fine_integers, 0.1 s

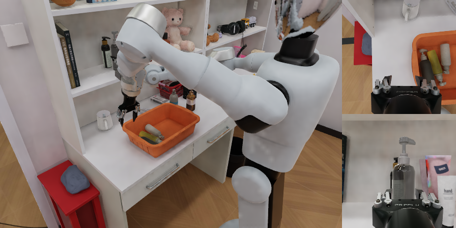R 874 -20 423, 99 -8 10, -8 -100 -1, 55. L 564 200 229, 26 -4 -96, -16 -99 0, 62. Camera -159 778 835, 54 -66 -53, -78 -63 0
87416,-2002,42280,20737,-995,22855,5492,56400,19974,22949,30827,-2559,4135,6162

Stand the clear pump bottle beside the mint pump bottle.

87462,-1880,41981,20762,-932,22790,3234,56404,19947,22966,30831,-2573,4153,6012
